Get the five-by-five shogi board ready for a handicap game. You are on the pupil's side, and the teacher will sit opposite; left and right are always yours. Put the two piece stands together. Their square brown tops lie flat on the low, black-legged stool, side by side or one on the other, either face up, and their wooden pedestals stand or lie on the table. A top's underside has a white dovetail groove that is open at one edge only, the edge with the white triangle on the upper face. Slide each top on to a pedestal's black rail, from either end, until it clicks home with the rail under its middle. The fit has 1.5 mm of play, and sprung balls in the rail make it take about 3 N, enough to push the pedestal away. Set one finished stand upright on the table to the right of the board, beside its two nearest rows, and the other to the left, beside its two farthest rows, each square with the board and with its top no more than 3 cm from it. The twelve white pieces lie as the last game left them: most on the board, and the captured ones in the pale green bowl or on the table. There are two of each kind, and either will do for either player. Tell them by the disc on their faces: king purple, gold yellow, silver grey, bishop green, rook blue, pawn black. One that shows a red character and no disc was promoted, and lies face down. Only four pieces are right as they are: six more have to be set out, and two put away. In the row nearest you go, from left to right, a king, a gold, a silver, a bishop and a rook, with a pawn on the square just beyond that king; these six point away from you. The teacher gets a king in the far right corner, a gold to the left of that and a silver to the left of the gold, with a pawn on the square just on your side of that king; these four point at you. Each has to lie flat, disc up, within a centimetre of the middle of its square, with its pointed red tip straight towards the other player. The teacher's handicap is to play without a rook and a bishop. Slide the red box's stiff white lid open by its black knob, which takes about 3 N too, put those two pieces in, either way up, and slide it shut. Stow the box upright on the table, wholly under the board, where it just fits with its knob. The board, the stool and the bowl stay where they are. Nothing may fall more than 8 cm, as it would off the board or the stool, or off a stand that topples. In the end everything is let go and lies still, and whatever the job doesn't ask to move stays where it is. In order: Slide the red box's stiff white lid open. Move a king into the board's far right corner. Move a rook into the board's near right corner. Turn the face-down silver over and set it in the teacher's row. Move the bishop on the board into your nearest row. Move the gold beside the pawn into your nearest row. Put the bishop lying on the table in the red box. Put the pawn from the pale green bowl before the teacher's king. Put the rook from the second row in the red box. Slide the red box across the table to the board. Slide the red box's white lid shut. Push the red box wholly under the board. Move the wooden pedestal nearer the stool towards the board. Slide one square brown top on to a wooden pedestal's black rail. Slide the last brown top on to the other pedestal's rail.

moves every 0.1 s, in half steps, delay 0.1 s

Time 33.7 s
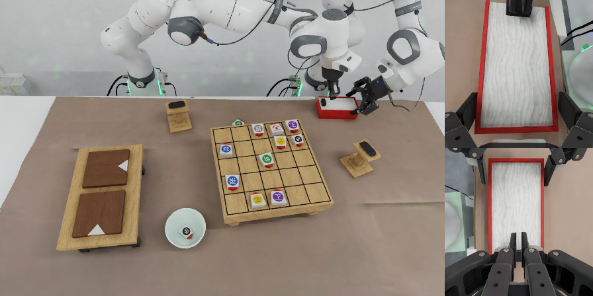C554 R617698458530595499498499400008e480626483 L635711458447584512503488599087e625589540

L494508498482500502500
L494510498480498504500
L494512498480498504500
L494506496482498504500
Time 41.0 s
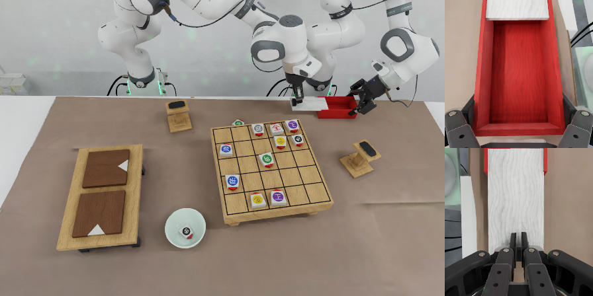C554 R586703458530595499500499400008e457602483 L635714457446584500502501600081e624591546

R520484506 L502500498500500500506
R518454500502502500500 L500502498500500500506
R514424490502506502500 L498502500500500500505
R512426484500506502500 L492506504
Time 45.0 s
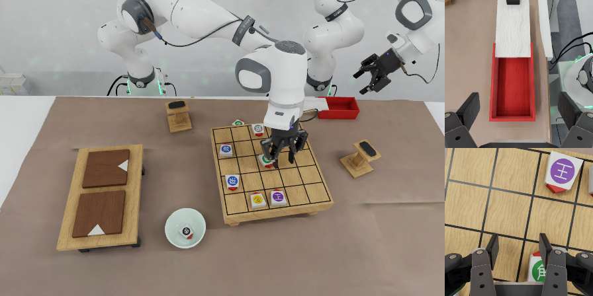C554 R553682367510595470405500470050e457613468 L635687460446584500502501600087e615599561

R486478414486530500500 L500500494
R486476418484530502500 L498500494
R488474424484526502500 L498500494
R492474434486524502500 L498500494
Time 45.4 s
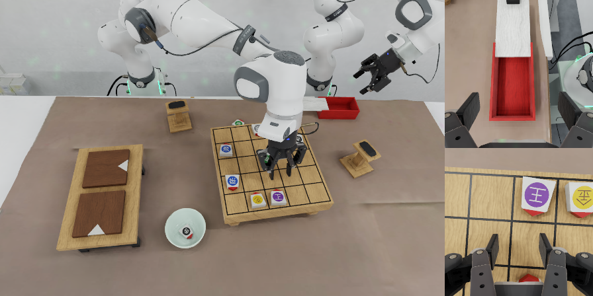C554 R550682357507594467402501481050e459619464 L635687460447584500502501600087e615599561

R494474444486520502500 L498500494
R496474450486518504500 L498500496
R496474454486516504500 L498500496
R496472458486516504500
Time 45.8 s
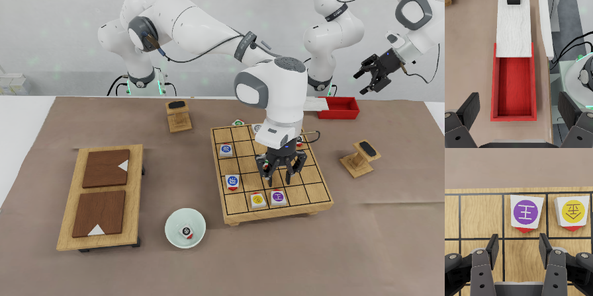C554 R549683352506594466401502488050e461624461 L635687459446584500502502600087e615599561

R496472458486516504500
R494472460486516504500
R496472464486514504500
R498474470486512504500
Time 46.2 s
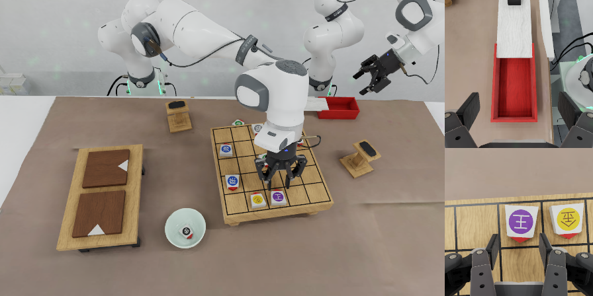C554 R548682349505594466400502491050e463628460 L635687459446584500502501600087e615599560

R498474476486510504500
R498472480486508504500
R498472480486508504500
R498470480486508504500
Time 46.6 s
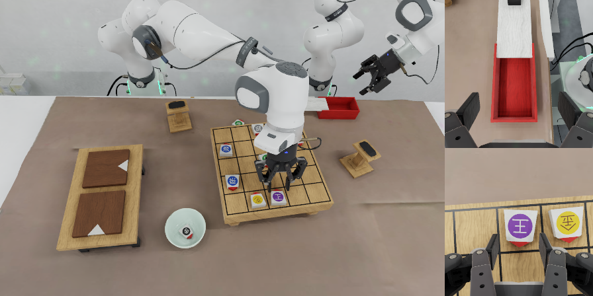C554 R548683347504594465400502493050e463629459 L635687459446584500502501600087e615599560

R500476484490506504500
R502484490494504502500
R500496494
R498502494
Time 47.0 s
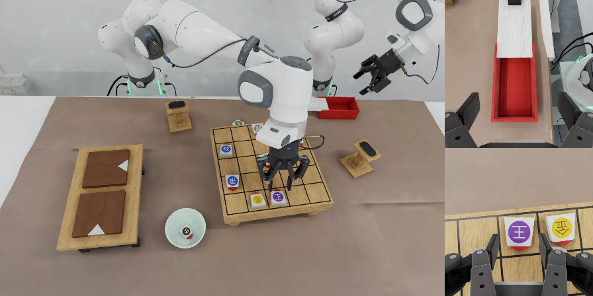C554 R548679346502592460400500495050e464630460 L635687459446584500502501600087e615599560

R496504496
hold
hold
hold
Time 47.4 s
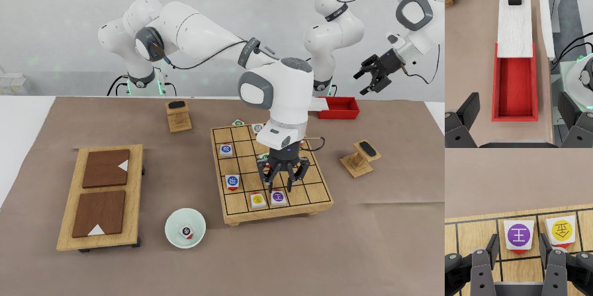C554 R548679345501592460400500496050e465631459 L635687459446584500502502600087e615599560

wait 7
R500514504
R500528504
R500540504
R502548502
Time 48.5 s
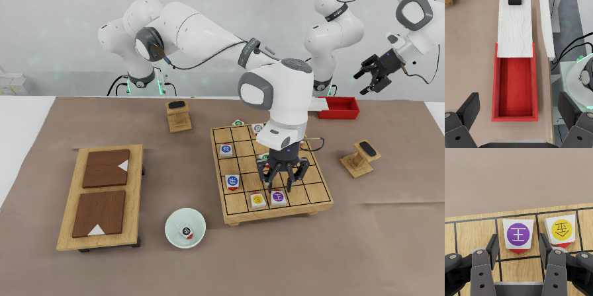C554 R547681345501592460400499496050e465631459 L635687459446584500502502600087e615599560

R502538500
R500524500
R500510500
R500504500
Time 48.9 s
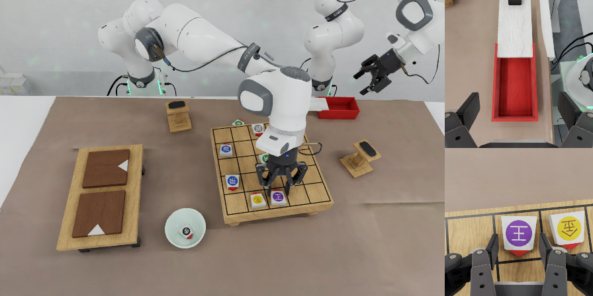C554 R548686345501592461400499495050e465631459 L635687459446584500502502600087e615599560

hold
hold
R498502500498502498460
R496500502498500500460
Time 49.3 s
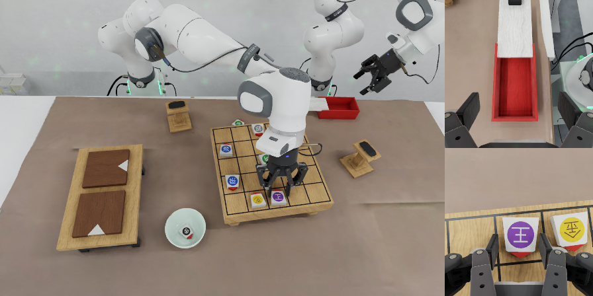C554 R548686345502592460400500496050e464631459 L635687459446584500502502600087e615599560

R496496504500500500460
R496496504500500502464
R498496502500500500464
R500498500500500500464
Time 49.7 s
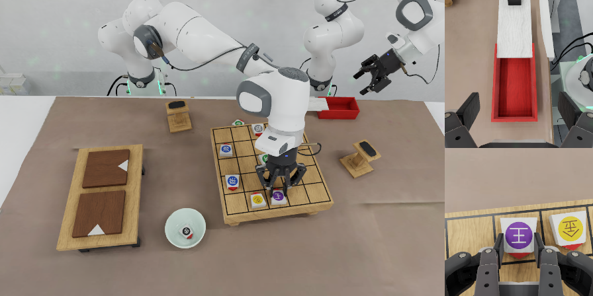C554 R548686345502592460400500496037e464629460 L635687459446584500502501600087e615599560

hold
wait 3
R500474498
R500446498
R472438494500498500490
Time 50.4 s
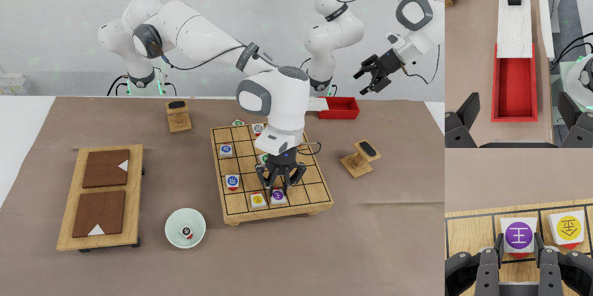C554 R547685345502592460400500496037e463628460 L635687459446584500502501600087e615599560

R446440492502494500490
R432454494502492502490
R416474498504488502490
R412488502504486502490
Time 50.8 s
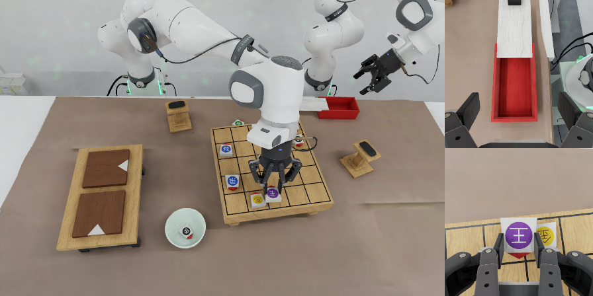C554 R540676342501591458400500496037e460624460 L635687459446584500502501600087e615599560

R408498506506484500490
R428502512506486500490
R432504514506486498490
R440506516506486496490
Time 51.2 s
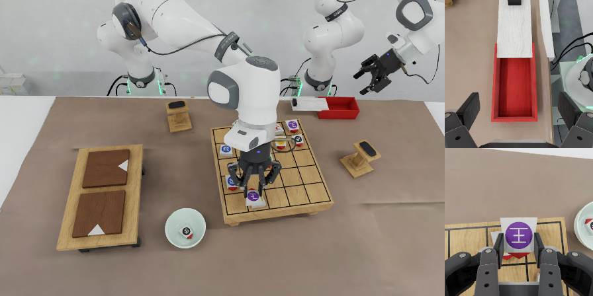C554 R527675340501590457400498492037e452614462 L635687459446584500502501600087e615599560

R448506514506488496490
R460518512506490496490
R478526514506492496490
R492532512506492496490
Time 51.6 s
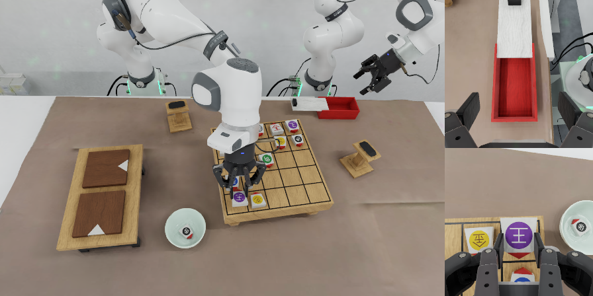C554 R518677340502591458401497489037e447609464 L635687459446584500502501600087e615599560

R500526512506492496490
R502520508504494494490
R502514504504494494490
R502514504504494494490
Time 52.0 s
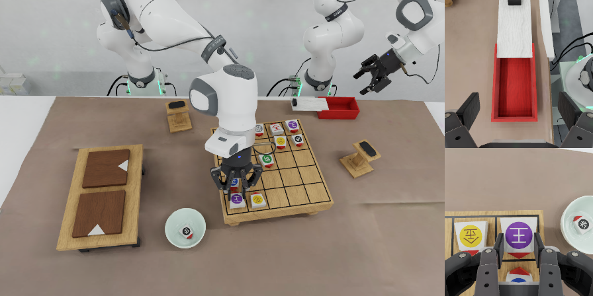C554 R518682341503591459401498488037e446609464 L635687459446584500502501600087e615599560

R502514504504496496490
R504514504504496496490
R504512502504496496490
R504508500504496496490
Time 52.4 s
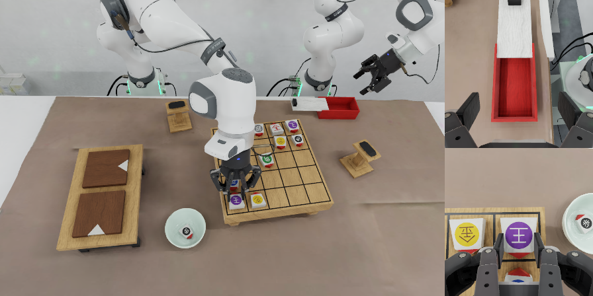C554 R517684341503591459401498487037e446609464 L635687459446584500502501600087e615599560

R504504498502496496490
R504500496502496496490
R504498496502496496490
R504498496502496496490
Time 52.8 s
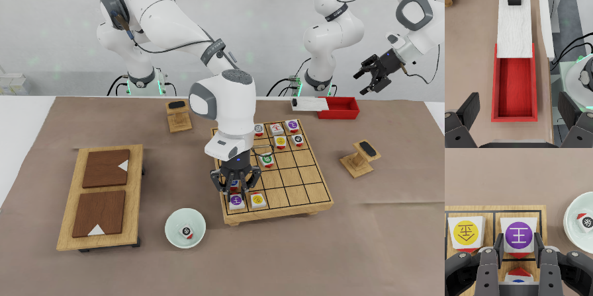C554 R517685342503591459401498487037e446609464 L635687459446584500502501600087e615599560

R504498496502496496490
R504498498502498496490
hold
hold
